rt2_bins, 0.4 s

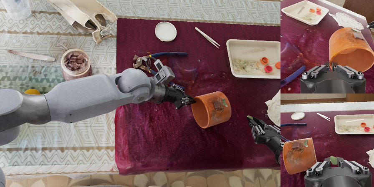R 362 -504 117, 73 3 -68, 4 -100 -1, 19. L 452 -342 36, 2 -83 -56, -92 -24 31, 7. Camera 161 -6 886, 35 -15 -93, -4 -99 14

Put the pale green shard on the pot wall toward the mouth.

0 149 202 150 127 142 136 216 128 128 128 128 128 128 244
